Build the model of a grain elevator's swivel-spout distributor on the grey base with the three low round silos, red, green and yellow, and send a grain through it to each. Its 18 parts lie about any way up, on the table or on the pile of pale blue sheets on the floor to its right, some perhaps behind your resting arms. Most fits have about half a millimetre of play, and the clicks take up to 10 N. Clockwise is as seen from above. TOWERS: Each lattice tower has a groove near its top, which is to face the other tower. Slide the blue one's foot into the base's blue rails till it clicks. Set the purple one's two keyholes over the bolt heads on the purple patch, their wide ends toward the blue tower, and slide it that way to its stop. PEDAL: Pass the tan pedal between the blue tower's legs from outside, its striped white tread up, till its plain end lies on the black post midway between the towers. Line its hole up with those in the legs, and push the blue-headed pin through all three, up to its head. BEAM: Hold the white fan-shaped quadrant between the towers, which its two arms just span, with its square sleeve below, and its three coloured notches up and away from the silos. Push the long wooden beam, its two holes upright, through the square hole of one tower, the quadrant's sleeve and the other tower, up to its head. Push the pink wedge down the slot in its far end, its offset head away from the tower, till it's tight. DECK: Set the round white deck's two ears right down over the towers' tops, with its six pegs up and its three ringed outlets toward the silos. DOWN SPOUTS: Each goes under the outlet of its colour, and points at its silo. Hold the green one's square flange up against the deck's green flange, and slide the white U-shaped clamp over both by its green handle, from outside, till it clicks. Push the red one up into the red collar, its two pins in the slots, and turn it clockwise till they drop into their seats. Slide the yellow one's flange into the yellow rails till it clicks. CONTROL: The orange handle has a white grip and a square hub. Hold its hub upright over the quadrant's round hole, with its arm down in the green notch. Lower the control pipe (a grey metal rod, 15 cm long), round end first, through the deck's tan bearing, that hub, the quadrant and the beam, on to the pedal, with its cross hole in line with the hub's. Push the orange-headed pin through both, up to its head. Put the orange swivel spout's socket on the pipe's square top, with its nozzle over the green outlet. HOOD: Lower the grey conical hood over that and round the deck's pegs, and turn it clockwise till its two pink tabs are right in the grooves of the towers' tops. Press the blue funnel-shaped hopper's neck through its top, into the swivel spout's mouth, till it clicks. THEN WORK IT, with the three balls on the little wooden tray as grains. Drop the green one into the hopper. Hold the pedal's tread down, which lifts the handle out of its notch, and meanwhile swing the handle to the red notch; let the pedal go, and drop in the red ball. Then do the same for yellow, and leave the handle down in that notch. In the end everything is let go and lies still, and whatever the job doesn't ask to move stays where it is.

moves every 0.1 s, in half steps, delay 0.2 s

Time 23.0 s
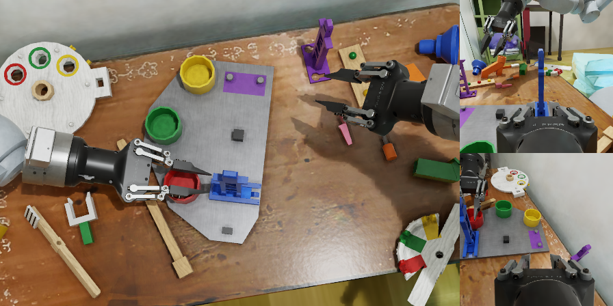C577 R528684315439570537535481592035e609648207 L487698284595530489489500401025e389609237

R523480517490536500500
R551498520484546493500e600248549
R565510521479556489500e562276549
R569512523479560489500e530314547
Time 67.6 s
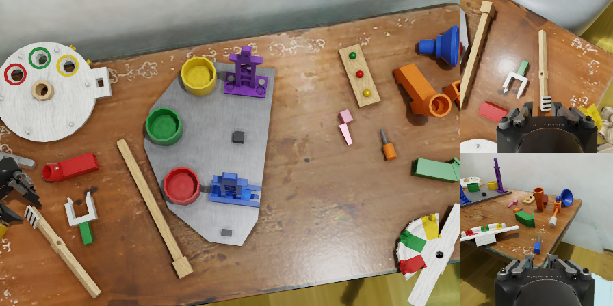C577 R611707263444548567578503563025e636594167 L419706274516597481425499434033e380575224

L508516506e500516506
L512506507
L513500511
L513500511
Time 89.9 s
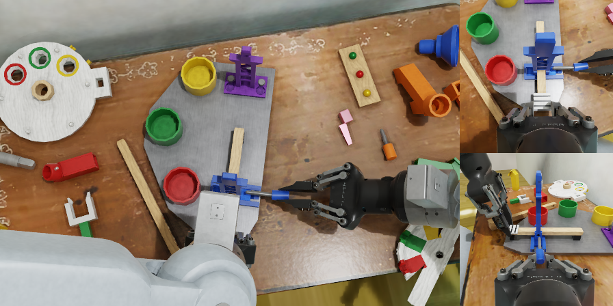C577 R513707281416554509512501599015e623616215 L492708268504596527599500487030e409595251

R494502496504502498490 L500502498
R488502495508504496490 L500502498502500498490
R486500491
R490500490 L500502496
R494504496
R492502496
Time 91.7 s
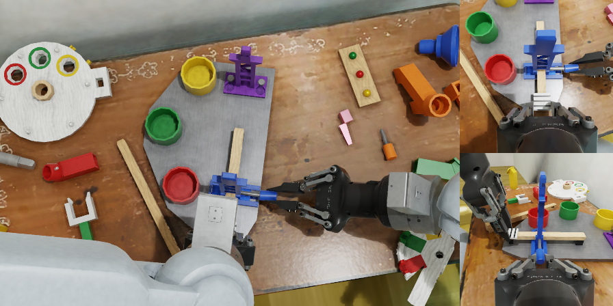C577 R508708281418555512513498599014e622616216 L492708267505596528599499487030e409595251

R496498500
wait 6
L500500500500500500518
L500500500500500500518
L500500500500500500516
L498500500500500500505
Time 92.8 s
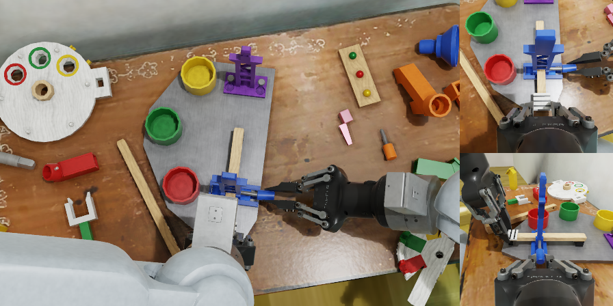C577 R507708281417555513513497599014e622616217 L492708267505596528599499487036e409595251

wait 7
R498500500
R496500500
R492500500
R492500500
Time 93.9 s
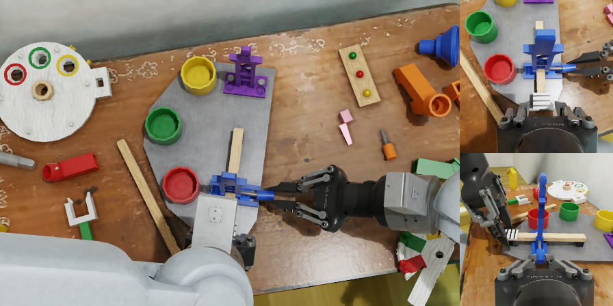C577 R507707281417555513513497599015e621616217 L492708267505596528599499487046e409595251

R492500500
R492500500
R496500500
hold
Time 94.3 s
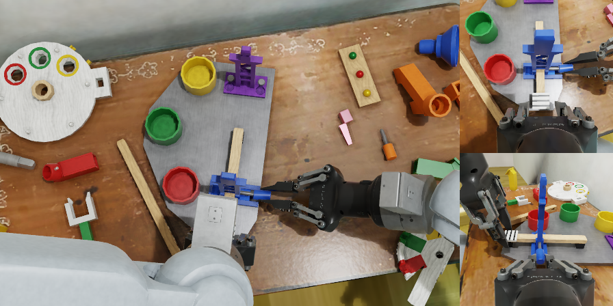C577 R506707281417555513513497599015e621617217 L492708267505596528599499487046e409595251

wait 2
R500500500500500500514
R500500500500500500508
R500500500500500500506
R502504498
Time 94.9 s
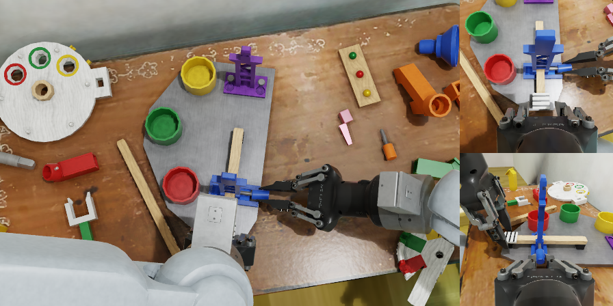C577 R505707281417555513513497599019e621617217 L492708267505596528599499487046e409595251

R502504498
R502504498
R508506498
R514510497
R520510497500500502500
R522512499
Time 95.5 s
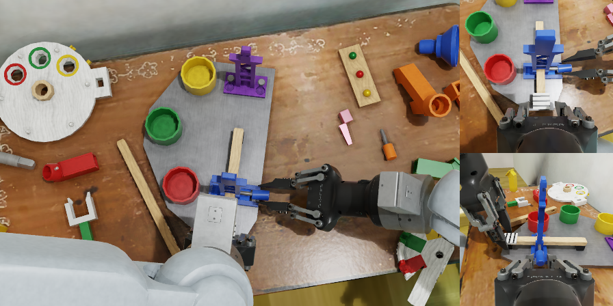C577 R505707281417554513513497599022e621617217 L492708267505596528599499487046e409595251

R522512499
R520510499
R516508497
R510508498
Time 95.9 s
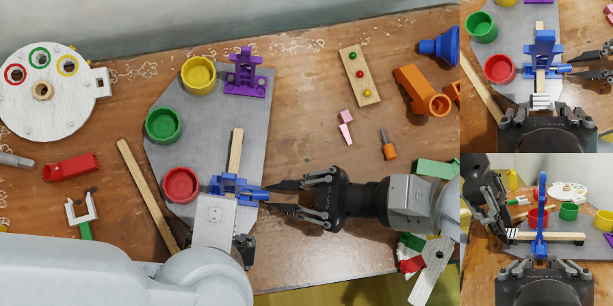C577 R508708281416553513513497599022e622617216 L492708267505596528599499487046e409595251

R506506500
R506504500
R504502500
R504502498
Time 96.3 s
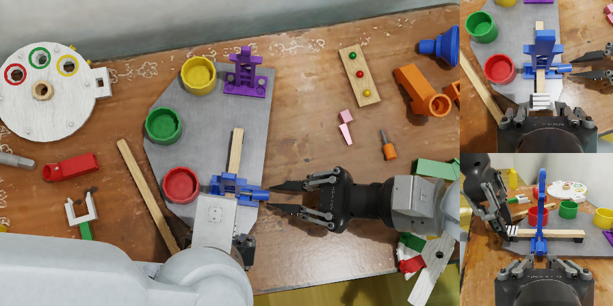C577 R509709281416553513514497599022e622617216 L492708267505596528599499487046e409595251

R504502498
R504502498
R504502498
R502502498
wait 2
R500502500500500500477
R500502500500500500477
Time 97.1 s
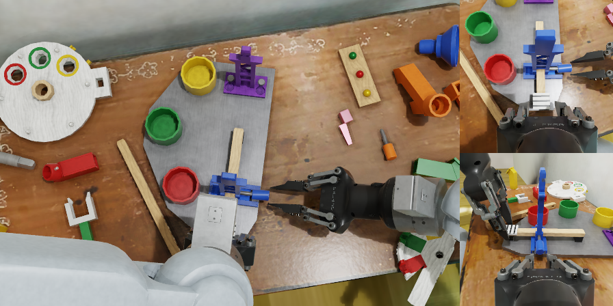C577 R510709281417554513514497599022e622617216 L492708267505596528599499487046e409595251

R502502500500500500486
hold
hold
hold
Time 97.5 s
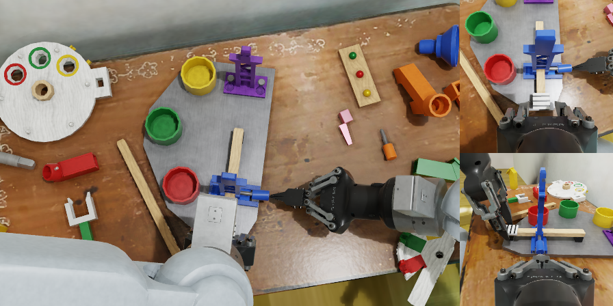C577 R510709281417554513513497599000e622617216 L492708267505596528599499487046e409595251

R498502500
R494500502
R490500502
R488500503
R488498503
R486498503
R486498503
R484496501
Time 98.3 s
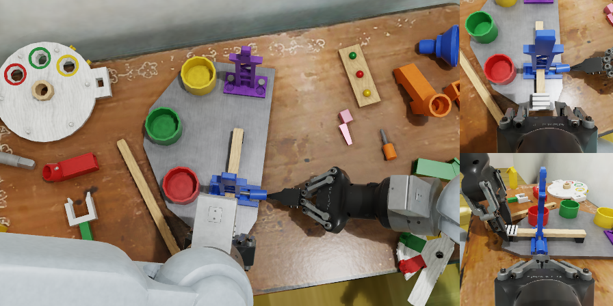C577 R508710281417554513513497599000e621618216 L492708267505596528599499487046e409595251

R484496503
R484496501
R484496503
R484496503
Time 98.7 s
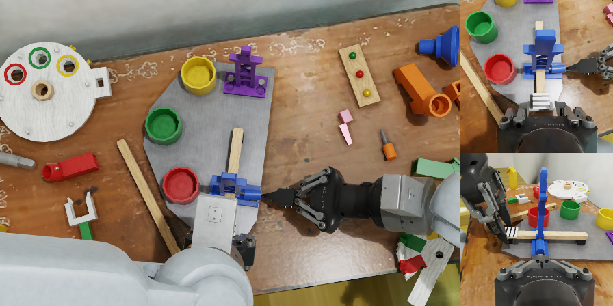C577 R506710281417554513513497599000e621618217 L492708267505596528599499487046e409595251

R486494503
R492494500
R492494500
R492494500
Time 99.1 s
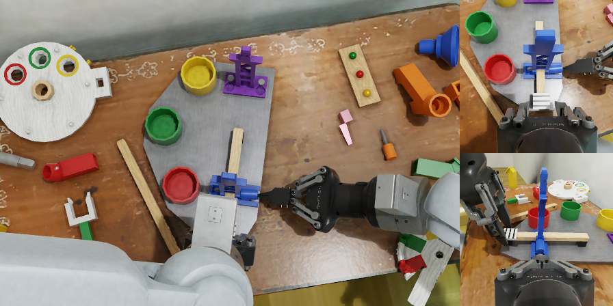C577 R505710281417554513513497599000e620618218 L492708267505596528599499487046e409595251

R492494500
R492494500
R492494500
R492494500
R492494500
R492494500
R494494500
R494494500
R496496500
R496496502
R496496502
R496496500
R498496502
R498496502
R498496502
R498496502
R498496502
R498496500
R498496500
R514482499 L500478494
R530468497 L499454486500498500500
R536456500504498500500 L495454484500484498500
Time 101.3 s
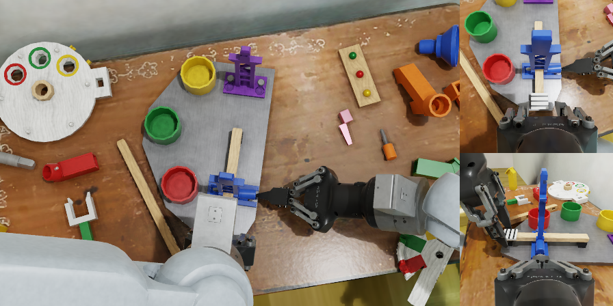C577 R504709281417554513513498599000e620618218 L492708267505596528599499487046e408595251

R538458500506496496500 L491466484502470496500
R526474501516488489540 L479480475500466496500
R518492501525480485540 L472484463498468496500e479514489
R514502499527476485540 L466490458498468498500
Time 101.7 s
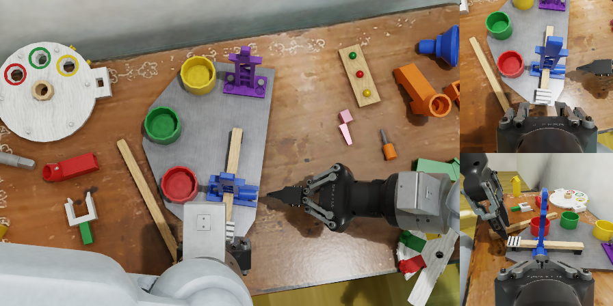C577 R509701280416554512510493599004e624614214 L490700264502596529600498502046e406593250

R516504497527476485540e502498498 L466492454496468498500
R516504499527476485540e502498498 L468496457494468498500
R516502499525476487540 L472500465496468498500
R522504499525474485533 L479500471494468500500
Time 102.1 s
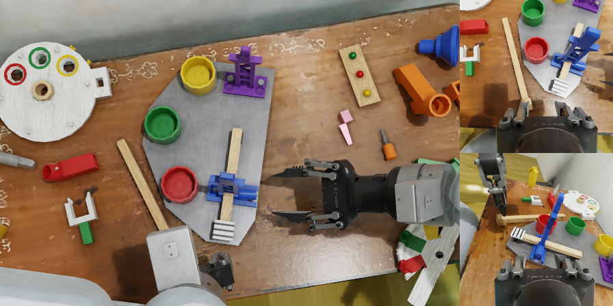C577 R510699280420559509491473596059e624612215 L482698257496596527597497526046e402595248

R522504499525474485520 L483498473492468500500
R522504499525474487509 L493496488496480500500
R524506497523472487500
R526506497523472487500 Le496512498
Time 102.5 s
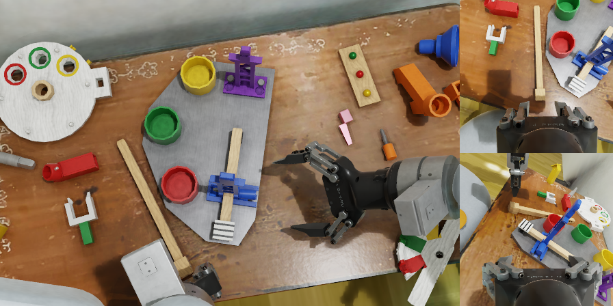C577 R512699280424565505470457585098e624610215 L478698251490597522589498546046e401597247

R528506501523474487500 Le496514496
R530506501523474487500e504500494
R532504498523472487500e504502492
R530502499521472489500
